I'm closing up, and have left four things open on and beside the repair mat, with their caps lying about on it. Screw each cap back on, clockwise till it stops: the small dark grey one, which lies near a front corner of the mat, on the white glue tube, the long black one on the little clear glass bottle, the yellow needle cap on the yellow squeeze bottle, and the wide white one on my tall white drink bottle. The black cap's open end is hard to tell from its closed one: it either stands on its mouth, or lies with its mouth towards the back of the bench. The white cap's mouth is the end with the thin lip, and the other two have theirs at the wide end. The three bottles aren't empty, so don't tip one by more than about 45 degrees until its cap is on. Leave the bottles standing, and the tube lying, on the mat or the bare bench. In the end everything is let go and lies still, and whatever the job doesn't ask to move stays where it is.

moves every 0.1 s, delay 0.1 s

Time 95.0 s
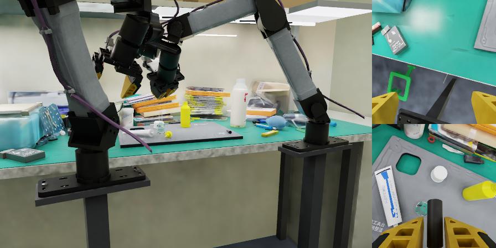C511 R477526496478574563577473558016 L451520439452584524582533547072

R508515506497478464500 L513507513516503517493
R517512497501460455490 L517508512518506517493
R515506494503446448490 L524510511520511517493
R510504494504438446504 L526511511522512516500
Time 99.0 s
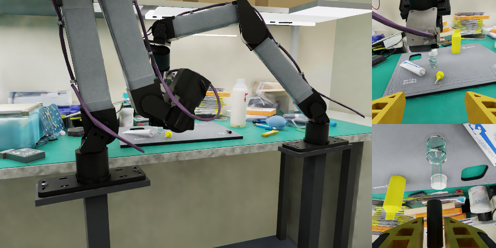C511 R476530498496582557401502490016 L489534446485510598599509514057

R499499501500500501504
hold
hold
R500503501501500500490
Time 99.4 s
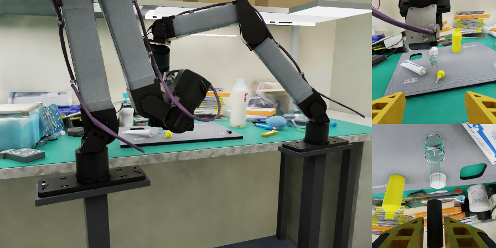C511 R476530498495582557401502490016 L488535446485510598599510514057

R500506500
R499508500502500500504
R499511500
R500512500
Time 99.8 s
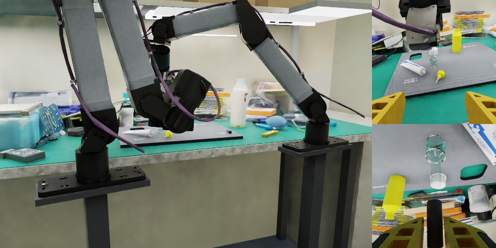C511 R476530498496582557401502490016 L488535446485510598599510514057

R499513500503500500490
R498512500
R498512500503500501504
R498512500
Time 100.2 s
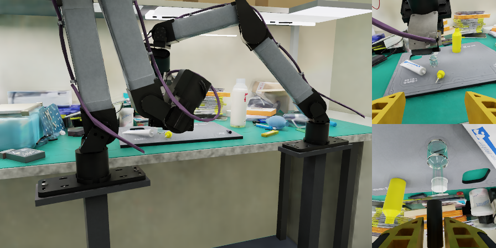C511 R477533498496582558401503490016 L488535446485510598599510514057

R498512500
R498511501502500501490
R498511501
R499510501502500501504
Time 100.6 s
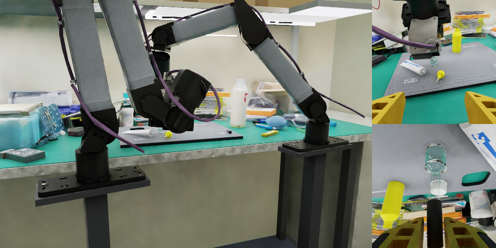C511 R476535498496581558401502490016 L488535446485510598599510514057

R499508500
R499505501
R499504501502500500490
R500504501502500500504
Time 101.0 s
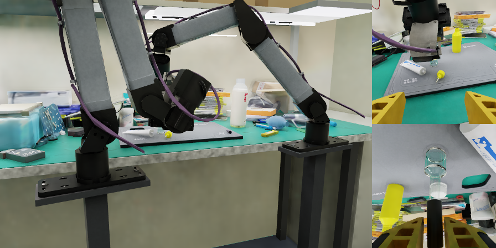C511 R476536498496581558401502490016 L488535446485510598599510514057

R500504500
R500504501
R500502500501500500490
hold
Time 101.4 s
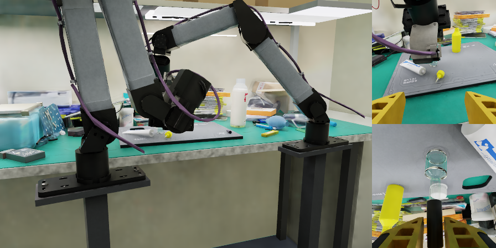C511 R476537498496581559401502489016 L488535446486510598599510513057

R500500500500501500504
hold
R500506500
R499510500
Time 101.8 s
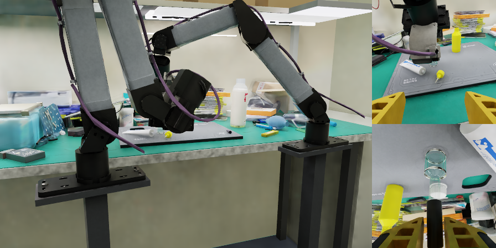C511 R476537498496580559401502490016 L488535446486510598599510513057

R500512500
R500514500
R502515501
R500514501
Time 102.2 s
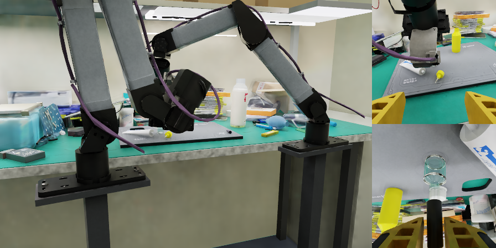C511 R476540498496580560401502490016 L489535446486510598599509513057

R500512501
R500509501
R500506501
R501504501500500500521
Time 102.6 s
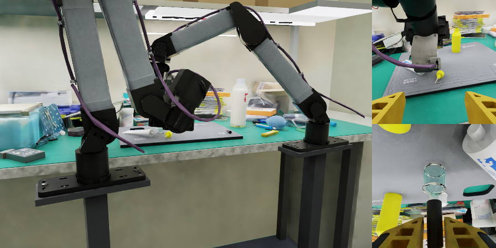C511 R476542498496580560401502490016 L489535446486510598599509513057

R500503501500500500521
R501503501499500500514
hold
hold
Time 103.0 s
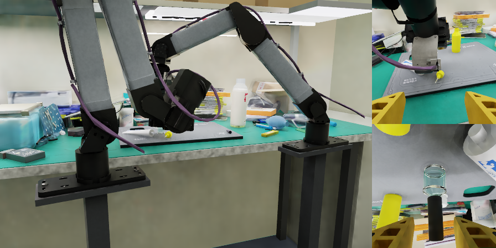C511 R476543498496580560401502490036 L489535446486510598599509513057

hold
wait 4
R500500498492499499500
R500500498484499499500
R499498499479500498500
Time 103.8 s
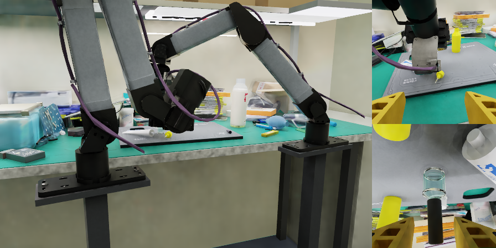C511 R476544498495582557401501490036 L489535446486510598599509513057

R500496499476500497500
R503499496474499495500
R508502491472497493500
R509503488471496493500
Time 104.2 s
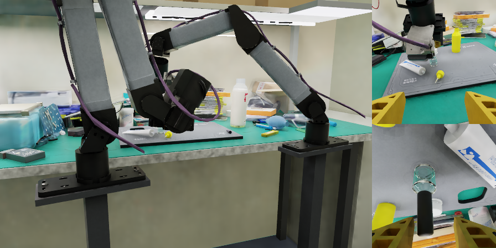C511 R473542500494592540400497491036 L489535446486510598599509513057

R510502487470496493500
R510501487470497493500
R511501486470497493500
R512501485477497493500
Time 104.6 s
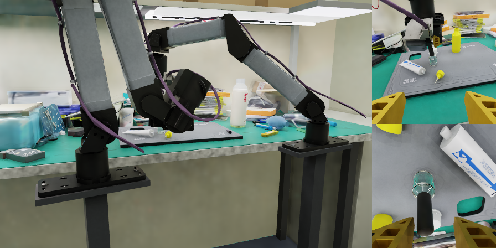C511 R472543500495598517401496491036 L489535446486510598599509513057

R515501484483497493500
R515499483489497494500
R511497487492498495500
R508497489494498496500
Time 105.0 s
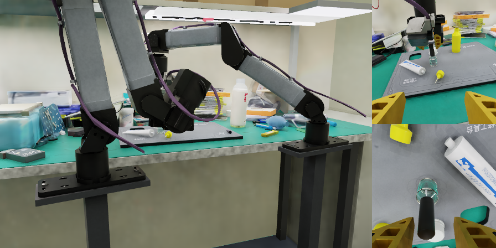C511 R474544499498600504401498490036 L489535446486510598599509513057

R508497491495499497500
R508499493496499497500
R507500495497499497500
R505499497
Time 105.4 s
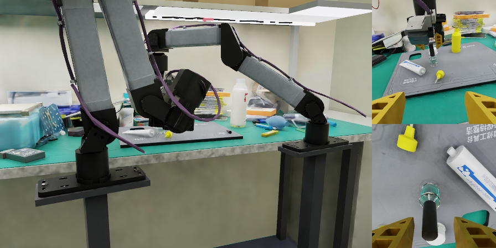C511 R475543498499600500401499489036 L489535446486510598599509513057

R503499498
hold
R498500501
R497500502
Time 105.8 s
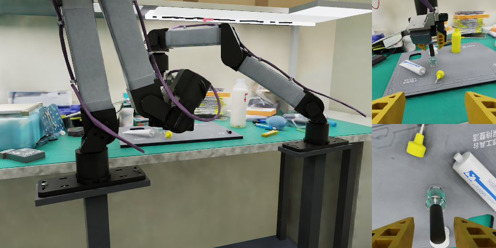C511 R477543497502600498401502488036 L489535446486510598599509513057

R497500502
R498500501
hold
hold
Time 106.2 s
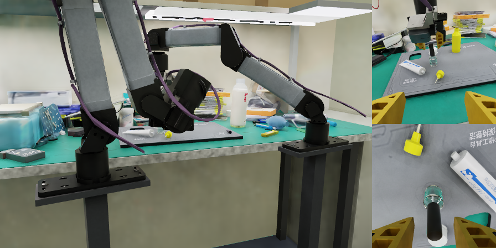C511 R476542497501600499401500488036 L489535446486510598599509513057

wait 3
R500504502
R500506503
R500506502
R499506501
R498505501
R498503501
R498503501501500501473
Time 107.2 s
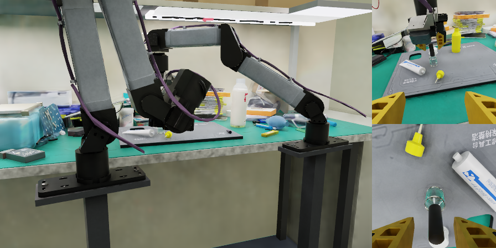C511 R476543497502600498401501488036 L489535446486510598599509513057

R498502502501500501473
R497501502501500502485
R496499502501500502493
R496499502501500502493
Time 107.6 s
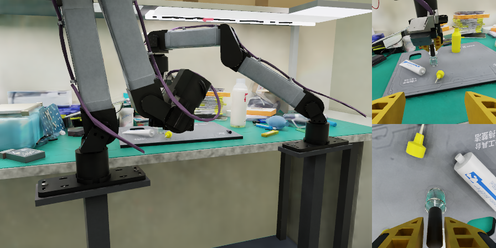C511 R477544497502600498401502488016 L489535446486510598599509513057

R496499502501500502493
R496499502
R497500501
R498499501
R498499501
R498505501
R498510501
R498510502
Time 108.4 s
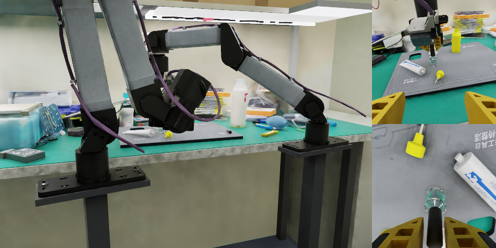C511 R477544497502600498401502488016 L489535446486510598599509513057

R497510502
R497510501500521500490
R497510501500541500490
R497510501500559500490
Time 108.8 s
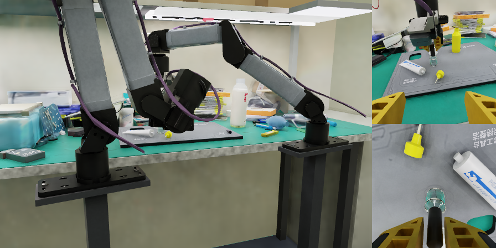C511 R476544497501600499400501496016 L489535446486510598599509513057

R498510502499569499490
R499510502499574499490
R500510501498576499490
R501511500498577498490
